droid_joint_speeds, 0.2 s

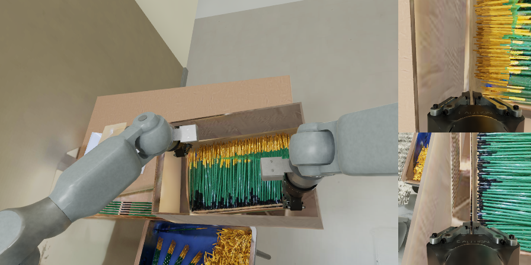R joints -126 -85 80 100 90 -28 -25, 317 133 33, -17 31 -93, 97 20 -12, 4. L joints 116 19 -67 -101 -18 34 44, 487 442 37, 30 14 -94, -93 -15 -32, 7. Camera 153 3 858, 38 42 -83, 18 -91 -38

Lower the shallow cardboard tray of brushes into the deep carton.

[-0.03, 0.00, 0.00, -0.04, -0.01, 0.02, -0.07, 0.85, -0.01, -0.01, 0.00, 0.00, 0.01, -0.01, 0.00, 0.78]
